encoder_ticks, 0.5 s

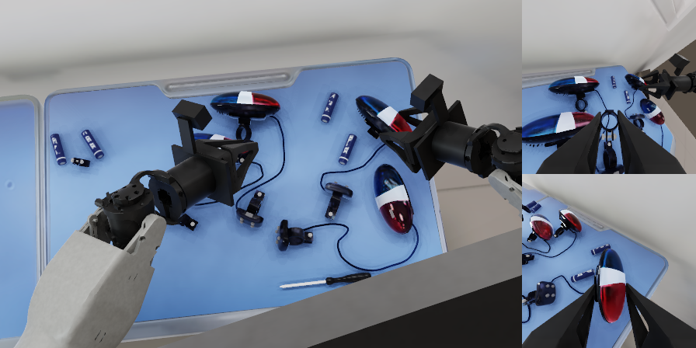R joints 27 -47 5 115 -38 -28 9, 435 -272 47, 65 44 -62, 49 -87 -10, 47. L joints 5 34 -40 -110 57 35 3, 459 -40 92, 37 -80 -46, -64 -58 50, 25. Camera 150 37 964, 29 -9 -95, -31 -95 0
2351,1515,2110,3361,1618,1731,2155,47,2109,2434,1597,793,2696,2450,2087,25

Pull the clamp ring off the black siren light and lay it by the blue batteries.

2354,1514,2124,3356,1651,1743,2128,62,2112,2487,1625,778,2681,2481,2017,0
